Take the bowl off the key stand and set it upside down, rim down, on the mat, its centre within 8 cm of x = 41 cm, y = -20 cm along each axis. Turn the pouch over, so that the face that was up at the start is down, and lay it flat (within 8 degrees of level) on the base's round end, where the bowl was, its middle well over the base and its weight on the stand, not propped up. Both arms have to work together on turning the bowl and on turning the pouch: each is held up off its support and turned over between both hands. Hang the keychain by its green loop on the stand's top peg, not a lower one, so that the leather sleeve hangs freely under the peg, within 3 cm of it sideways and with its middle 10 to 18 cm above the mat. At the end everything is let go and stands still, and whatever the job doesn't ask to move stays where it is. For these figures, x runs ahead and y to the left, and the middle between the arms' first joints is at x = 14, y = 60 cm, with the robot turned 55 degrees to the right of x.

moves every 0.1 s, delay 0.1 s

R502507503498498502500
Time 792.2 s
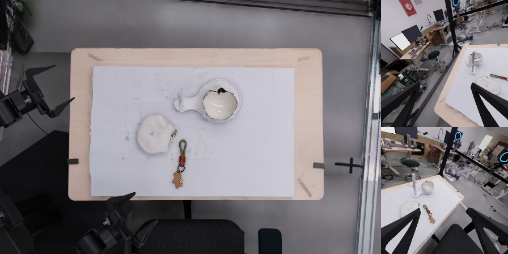C587 R470777209575536555566468432099e460773116 L413775296579534552543531415099e321773318

R504512506497497502500
R511528511495495506500
R514539516493493509500e504512499
R520550518491492512500e505515501
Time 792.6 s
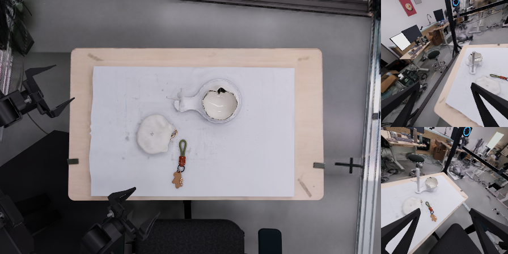C587 R471789216564547560576468444099e462777117 L413775296579534552543531415099e321773318

R523555518488492511500
R526561520487492513500
R526561521487492514500
R527559522488492513491
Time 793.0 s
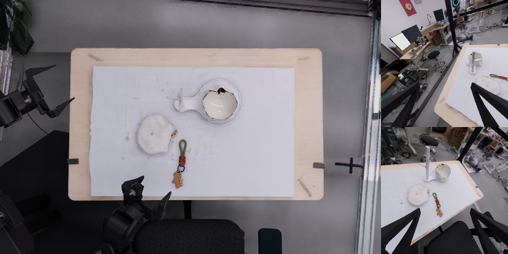C587 R477809223547565559588473460099e465783120 L413775296579534552543531415099e321773318

R525559525488491513491
R525561524487492513468
R527560524487492512473
R527561524487492513460
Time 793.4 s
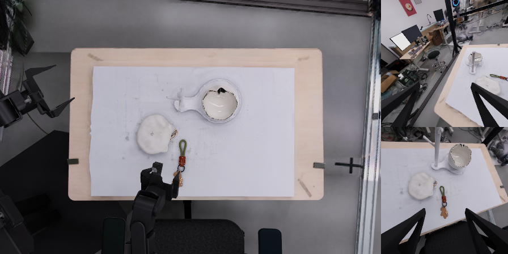C587 R483832233524582552597483481062e468789131 L413775296579534552543531415099e321773318

R528561524487493513474
R527558520489494510485
R525555517490496509500
R520546510493498506500
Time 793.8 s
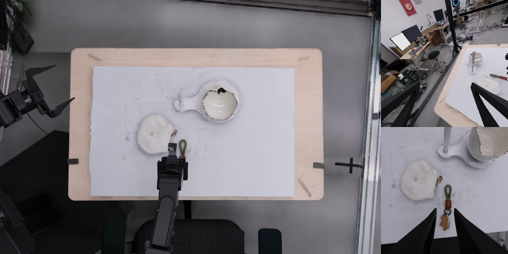C587 R489854242504591541600497498035e471796146 L413775296579534552543531415099e321773318

R517539506495500503500
R510525501
R507517499
R504508499
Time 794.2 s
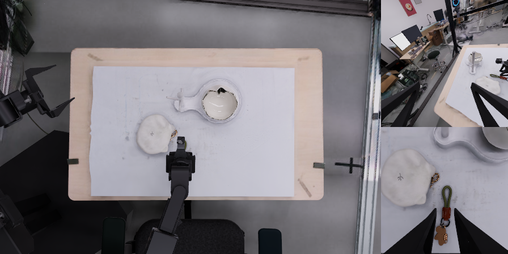C587 R493865244500593538600501498035e471800154 L413775296579534552543531415099e321773318

R502504499
R501503500
R501502500
R501502500
R501502500
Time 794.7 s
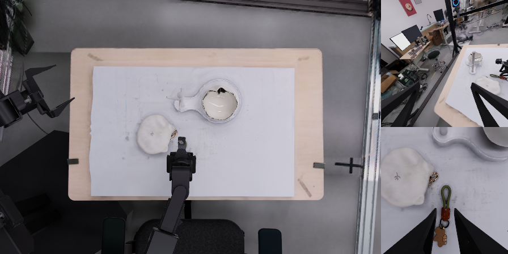C587 R493866244500593538600501498035e471801154 L413775296579534552543531415099e321773318

hold
hold
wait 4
R500503501
R501506501
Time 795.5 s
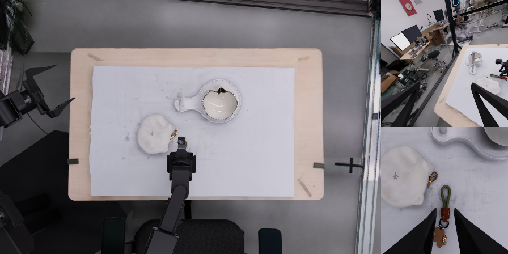C587 R493866244501593537600500498035e471801154 L413775296579534552543531415099e321773318

R501508501
R501510500
R501508500
R501507500
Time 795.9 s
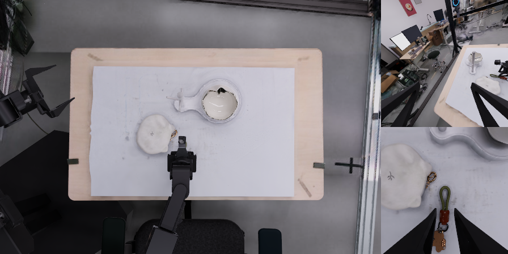C587 R494869245501593537600500498035e471802155 L413775296579534552543531415099e321773318

R501507500
R500507500
R500508500
R500508501500501501500
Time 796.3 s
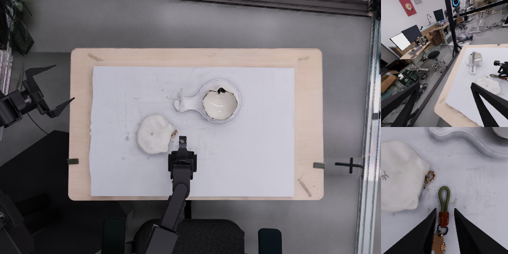C587 R494871245501593537600500498035e471803156 L413775296579534552543531415099e321773318

R500507501
R500507500
R500507499
R500506499
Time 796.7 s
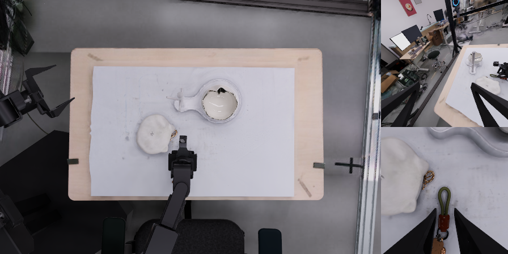C587 R494874245501593538600500497035e471804157 L413775296579534552543531415099e321773318

R500507499
R500508500
R500507499
R499507499
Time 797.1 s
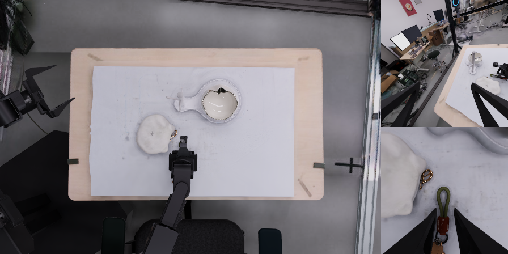C587 R494876245501593537600500497035e471806158 L413775296579534552543531415099e321773318

R499507500
R499506500
R499507499
R500507499
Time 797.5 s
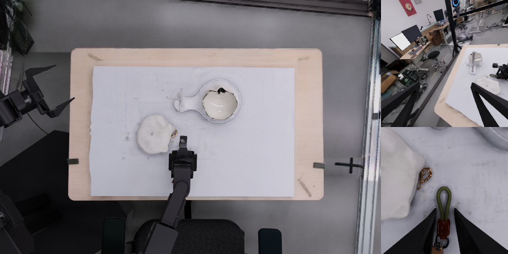C587 R494878245501593538600500497035e471807158 L413775296579534552543531415099e321773318

R500506499
R500500500
hold
R500499500
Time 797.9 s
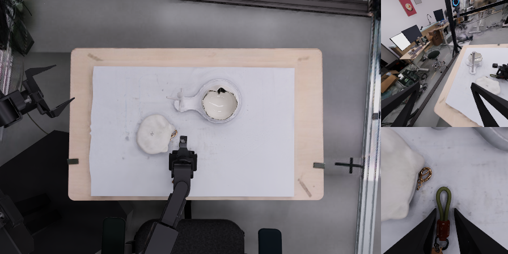C587 R494878245501593538600500497035e471807158 L413775296579534552543531415099e321773318

R500498500
R500497499
R500497499
R500498499501500500494
R499497500501500500494
R499498499501500500489
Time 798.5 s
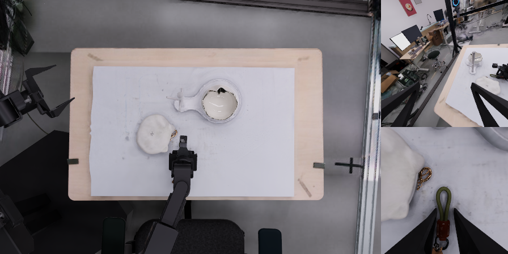C587 R495878245501593538600500497029e471807158 L413775296579534552543531415099e321773318

R499498500500500500489
R499498500500500500489
R500498501501500500489
R499499500501500500494
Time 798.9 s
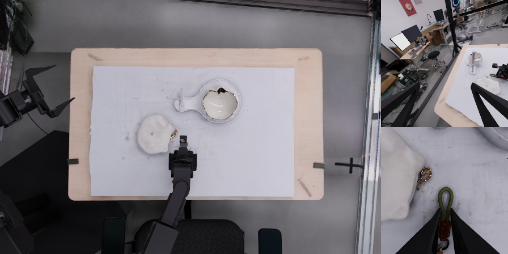C587 R494878246501593538600500497020e471807158 L413775296579534552543531415099e321773318

R500499500500500500494
R501499499500500500494
R502500499500500500504
R502500499
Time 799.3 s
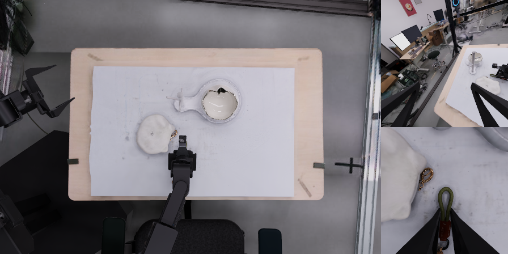C587 R494878246501593538600500498020e471807158 L413775296579534552543531415099e321773318

R502500499
hold
R501497499
R501494499
R500486499503500500500
R500477500506500500500
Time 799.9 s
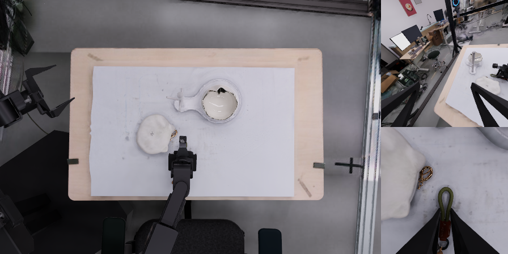C587 R494878244501593537600500497020e471806156 L413775296579534552543531415099e321773318

R499462501510500499500
R498453503513500499500
R495447503517499499500
R495446502519499499500
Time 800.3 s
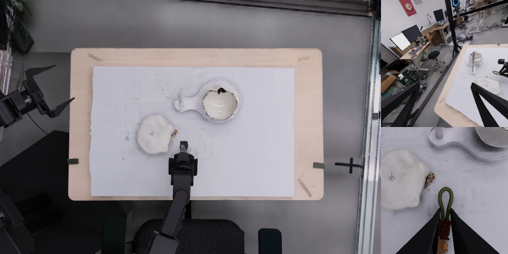C587 R495863244502585552600500496020e471803148 L413775296579534552543531415099e321773318

R494448504520499499500
R494449509520499499500
R491455516521499499500
R491458521522499499500
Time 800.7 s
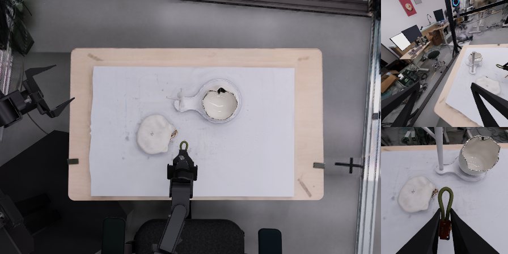C587 R494843248504564577600500495020e471802138 L413775296579534552543531415099e321773318

R490465524522499499500
R491471527522500499500
R490481528520499499500
R489483530518498499500
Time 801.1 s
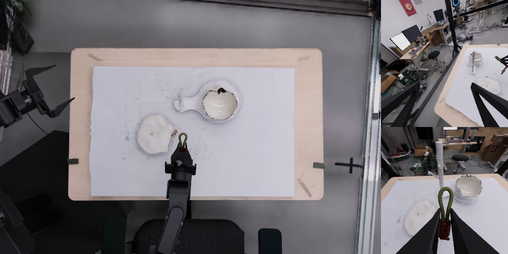C587 R493831257506538592600499494020e471804139 L413775296579534552543531415099e321773318

R489486533514498500500
R493489531512499500500
R500495525508501500500
R501501520505501501500
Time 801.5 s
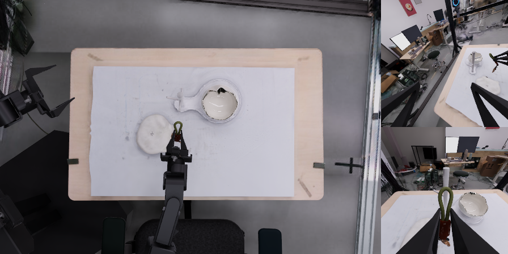C587 R491827267505524597600500495020e471808144 L413775296579534552543531415099e321773318

R501501515503500500500
R500501512
R500500508
R500499506
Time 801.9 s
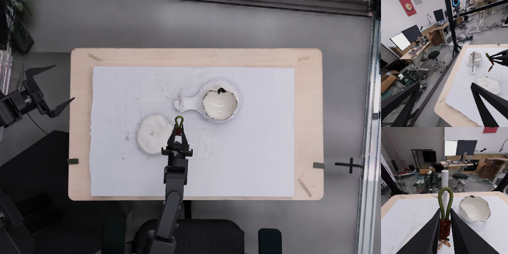C587 R492827269506522597600500494020e471809147 L413775296579534552543531415099e321773318

R499499504
R498499504
R498499504
R498499504
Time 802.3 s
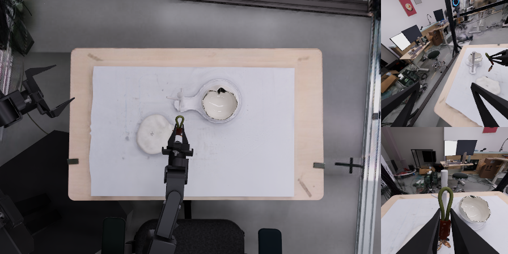C587 R492827269506522597600500494020e471809148 L413775296579534552543531415099e321773318

R498499504
R499500502
hold
hold
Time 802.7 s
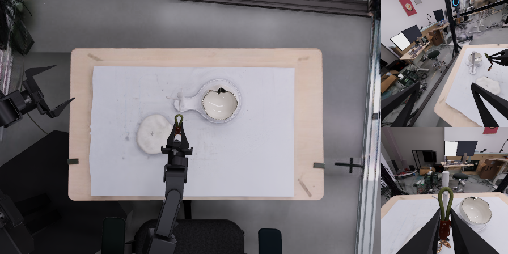C587 R491827270506522597600500494019e471809149 L413775296579534552543531415099e321773318

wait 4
R500500502
R500501504
R500503508
R500505510
R501507511
R501508510
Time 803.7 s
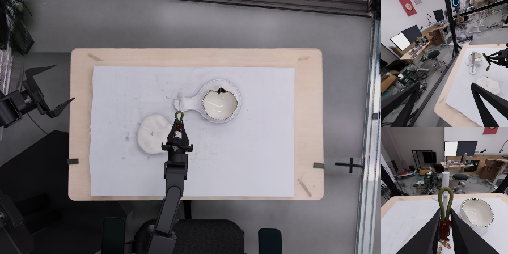C587 R491828274505521598600500495019e471810153 L413775296579534552543531415099e321773318

R502510509
R502510508
R502512508
R501513509
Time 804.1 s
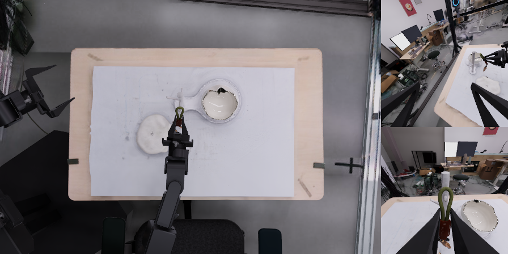C587 R492829278505520598600500494019e471811156 L413775296579534552543531415099e321773318

R501515509
R500515510
R501513507
R501511505
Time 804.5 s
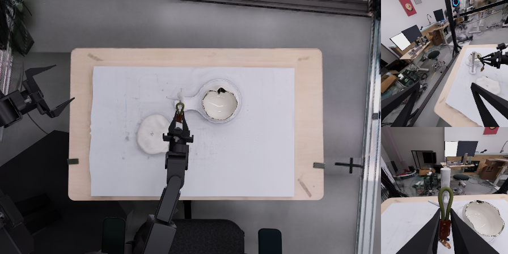C587 R492833281505520598600500494019e470812160 L413775296579534552543531415099e321773318

R500508502
R500506500
R499505499
R499505499
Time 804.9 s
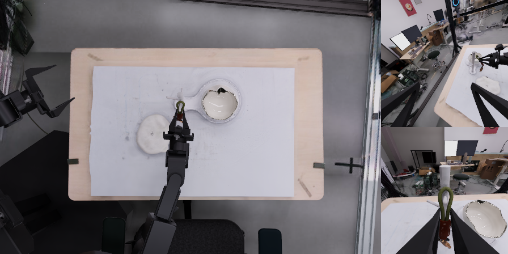C587 R492834282506521598600500494019e470812161 L413775296579534552543531415099e321773318

R499505499
R499505499
R499504499
hold
hold
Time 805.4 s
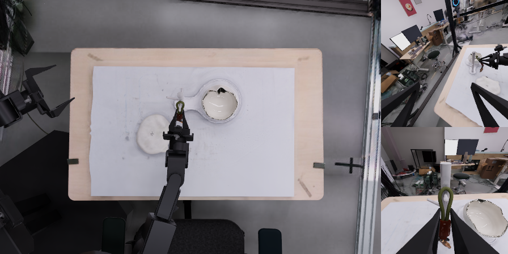C587 R492835282505521598600500494019e470812161 L413775296579534552543531415099e321773318

hold
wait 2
R501500500501500500521
R501500500501500500521
R500501500500500500515
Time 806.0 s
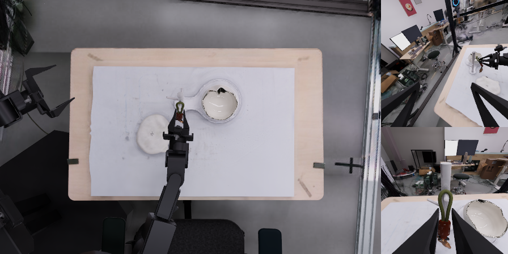C587 R492835282505521598600500495038e470812161 L413775296579534552543531415099e321773318

hold
hold
hold
hold
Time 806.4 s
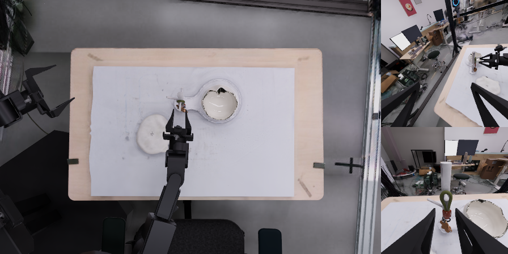C587 R492835282505521598600500495039e470813159 L413775296579534552543531415099e321773318

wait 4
R500499495
R500499490
R499499479
R499499471500501501500
R501500469500504504500
R500500473501506507500
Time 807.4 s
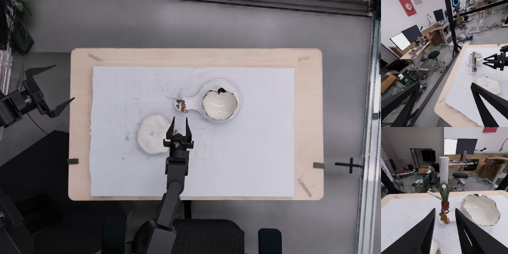C587 R494837271510523597599502489039e470814152 L413775296579534552543531415099e321773318

R501499485502510513500
R504501493501514517500
R507502501501517519500
R507502506502519520500
